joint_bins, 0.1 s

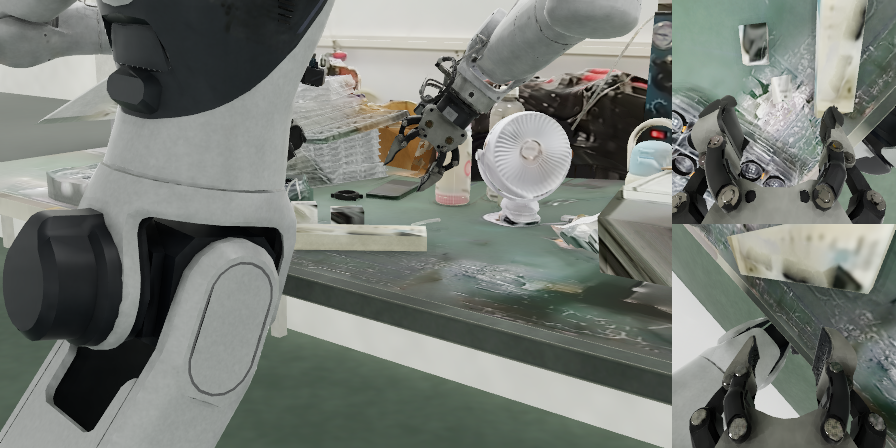R joints -8 -68 -8 -77 28 5 68, 329 31 130, -41 46 -79, 52 -59 -62, 60. L joints 113 -40 -100 -130 41 -20 -62, 298 273 139, 37 -34 -86, -68 -74 1, 79. Camera -585 -868 377, 63 73 -25, 76 -65 0

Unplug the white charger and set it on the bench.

done
